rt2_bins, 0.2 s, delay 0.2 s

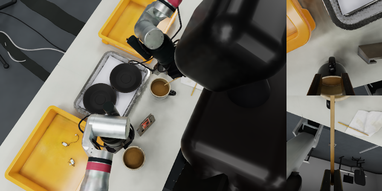R 149 -185 196, -69 -5 -72, 28 -94 -20, 4. L 257 167 96, -12 5 -99, -43 -90 1, 31. Camera 143 203 959, 14 -28 -95, -89 -45 0

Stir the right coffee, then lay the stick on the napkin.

0 117 100 108 151 92 154 255 128 128 128 128 128 128 89
